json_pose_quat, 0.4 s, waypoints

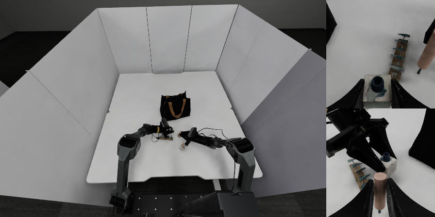R 396 -49 107, 49 81 -33, 85 -52 -1, 13. L 449 20 72, 25 -81 -53, -96 -29 0, 27. Camera -56 78 963, 63 0 -78, -1 -100 -2
{"right": {"position": [0.396, -0.049, 0.107], "rotation": [0.287, -0.714, -0.394, -0.502], "gripper": 0.013}, "left": {"position": [0.449, 0.020, 0.072], "rotation": [0.288, 0.702, -0.522, 0.390], "gripper": 0.027}}

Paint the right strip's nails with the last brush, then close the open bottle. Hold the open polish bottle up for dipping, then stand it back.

{"right": {"position": [0.407, -0.051, 0.102], "rotation": [0.286, -0.710, -0.393, -0.509], "gripper": 0.000}, "left": {"rotation": [0.287, 0.702, -0.523, 0.390], "gripper": 0.000}}
